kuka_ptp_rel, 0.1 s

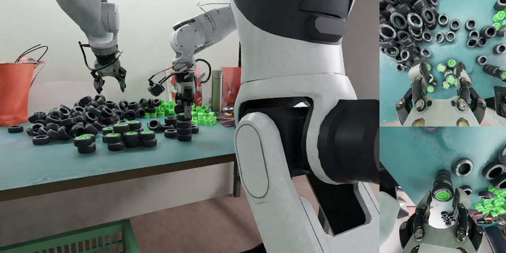R joints -4 -105 -27 -71 -2 5 67, 286 131 89, 0 0 -100, 100 -8 0, 52. L joints 71 -9 -52 -115 14 13 -34, 408 349 176, 54 -16 -83, -30 -95 0, 63. Camera -503 471 248, 89 -40 -23, -41 -91 0

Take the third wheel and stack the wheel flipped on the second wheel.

R: PTP_REL {A1 0.02, A2 0.03, A3 0.01, A4 -0.09, A5 -0.01, A6 0.05, A7 0.02}
R: GRIP(34.8)
L: GRIP(63.3)
